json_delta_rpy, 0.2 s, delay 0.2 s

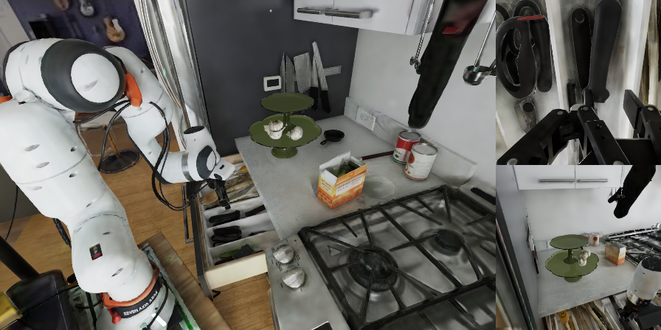R 383 143 -59, 13 -7 -99, 48 88 0, 36. Camera 60 -487 613, 47 66 -58, 77 -64 -10

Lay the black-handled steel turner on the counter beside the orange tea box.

{"arm": {"position": {"x": 2.0, "y": -2.5, "z": -18.5}, "rotation": {"roll": 0.0, "pitch": 0.1, "yaw": -0.6}}}
